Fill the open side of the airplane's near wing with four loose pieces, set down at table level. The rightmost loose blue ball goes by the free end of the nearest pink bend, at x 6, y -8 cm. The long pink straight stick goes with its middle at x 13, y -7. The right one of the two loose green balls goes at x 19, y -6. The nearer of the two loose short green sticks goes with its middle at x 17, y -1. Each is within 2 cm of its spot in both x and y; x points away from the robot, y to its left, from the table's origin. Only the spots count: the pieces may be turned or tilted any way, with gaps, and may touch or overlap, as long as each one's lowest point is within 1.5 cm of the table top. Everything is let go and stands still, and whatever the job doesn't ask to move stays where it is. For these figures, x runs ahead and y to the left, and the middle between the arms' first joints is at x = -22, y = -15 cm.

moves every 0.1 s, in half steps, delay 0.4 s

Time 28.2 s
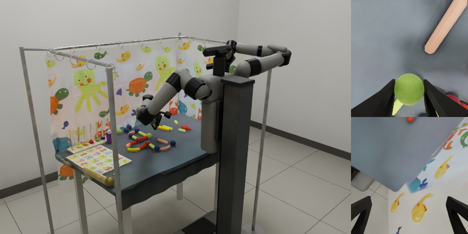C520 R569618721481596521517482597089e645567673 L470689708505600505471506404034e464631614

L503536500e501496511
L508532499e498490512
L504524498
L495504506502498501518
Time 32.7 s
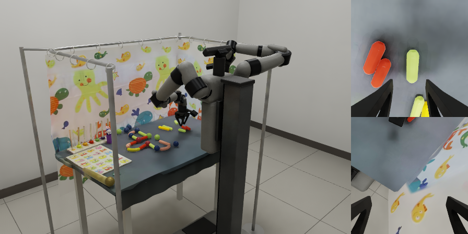C520 R569618721481596521517482597089e645567673 L511696741499600501449501414039e479623657

L503510497
L501508496
L500508494
L498508496
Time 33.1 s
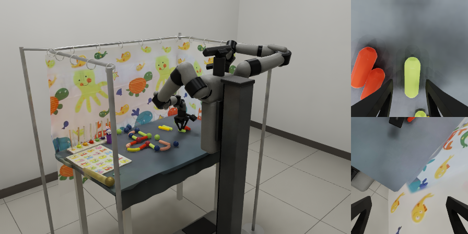C520 R569618721481596521517482597089e645567673 L511703741500600500449500414039e481624658

L498506496
L498504496
hold
hold
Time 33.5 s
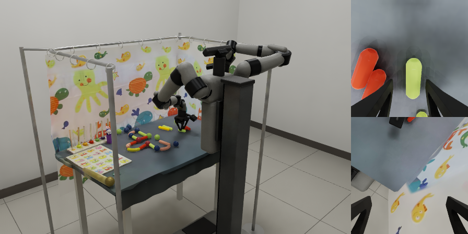C520 R569618721481596521517482597089e645567673 L511703741500600500448500414039e481624659

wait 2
L500500500500500500470
L500500500500500500470
L502500501500500500483
L500500500500500500494
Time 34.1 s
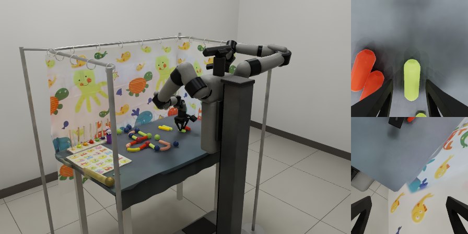C520 R569618721481596521517482597089e645567673 L511704741500600500448500414039e481624659

L500500500500500500493
L500500500500500500493
L500478500
L500456500
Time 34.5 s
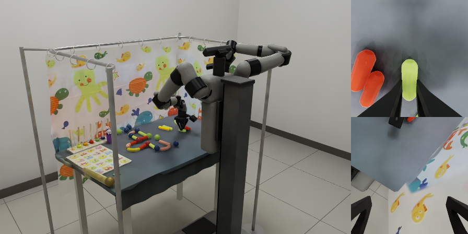C520 R569618721481596521517482597089e645567673 L511704741500600500448500414016e481624659

L486418488500486500490
L467392480502472501490
L432418447500446503490
L404456421499422502490e435454416
